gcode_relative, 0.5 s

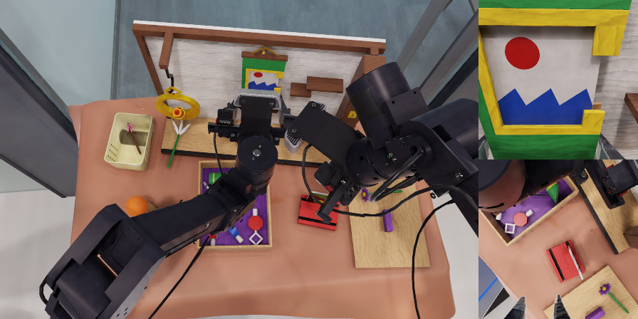R 319 -137 252, 19 28 -94, 78 -62 -3, 21. L 508 -48 154, 98 -12 -16, -13 -99 -1, 72. Camera 126 -3 813, 37 0 -93, -3 -100 -1

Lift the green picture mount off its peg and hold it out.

T1 G91 G1 X0.0 Y0.0 Z0.0 A0.0 B0.0 C0.0 S20.2
T2 G91 G1 X-11.7 Y2.3 Z2.0 A-0.2 B0.0 C-0.2 S31.0
